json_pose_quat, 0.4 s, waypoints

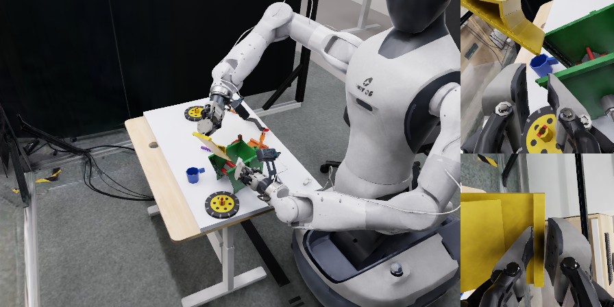R 555 -208 276, 62 71 -35, 55 -7 83, 9. L 472 -119 170, 26 -97 -2, -88 -23 -41, 15. Camera 880 695 971, -32 -71 -63, -91 41 0
{"right": {"position": [0.555, -0.208, 0.276], "rotation": [0.066, 0.465, 0.677, 0.566], "gripper": 0.009}, "left": {"position": [0.472, -0.119, 0.170], "rotation": [0.302, 0.464, -0.543, 0.632], "gripper": 0.015}}

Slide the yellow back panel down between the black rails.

{"right": {"position": [0.549, -0.194, 0.281], "rotation": [0.157, 0.410, 0.703, 0.559], "gripper": 0.000}, "left": {"gripper": 0.014}}
